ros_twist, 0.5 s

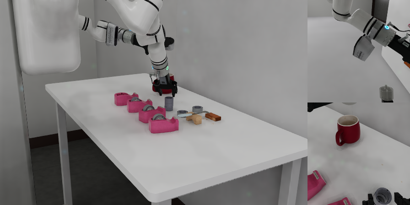R 441 5 78, 43 48 -76, 74 -67 -1, 45. L 455 86 245, 47 -87 -17, -8 15 -98, 3. Camera -184 -1149 440, 42 86 -29, 90 -44 0

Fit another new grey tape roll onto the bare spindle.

right_twist: {linear: {x: 0.016, y: -0.168, z: -0.043}, angular: {x: -0.18, y: 0.12, z: 0.35}}
right_gripper: {position: 0.053}
left_twist: {linear: {x: 0.000, y: 0.000, z: 0.000}, angular: {x: 0.00, y: 0.00, z: 0.00}}
left_gripper: {position: 0.000}
